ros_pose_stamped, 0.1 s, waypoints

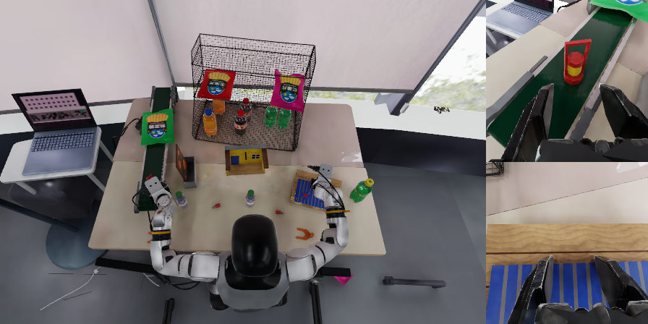R 376 -303 79, 58 -18 -80, -29 -96 1, 42. L 342 380 111, 72 50 -48, 58 -82 2, 47. Camera -146 44 1126, 51 -2 -86, -1 -100 2
right_pose: {position: {x: 0.3761, y: -0.3026, z: 0.0789}, orientation: {x: 0.938, y: -0.139, z: 0.314, w: 0.050}}
right_gripper: {position: 0.0421}
left_pose: {position: {x: 0.3423, y: 0.3796, z: 0.1109}, orientation: {x: -0.817, y: -0.265, z: -0.489, w: 0.148}}
left_gripper: {position: 0.0467}

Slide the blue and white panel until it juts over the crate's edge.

right_pose: {position: {x: 0.3714, y: -0.3003, z: 0.0698}, orientation: {x: 0.942, y: -0.135, z: 0.305, w: 0.048}}
right_gripper: {position: 0.0430}
left_pose: {position: {x: 0.3420, y: 0.3796, z: 0.1109}, orientation: {x: -0.820, y: -0.265, z: -0.486, w: 0.147}}
left_gripper: {position: 0.0479}
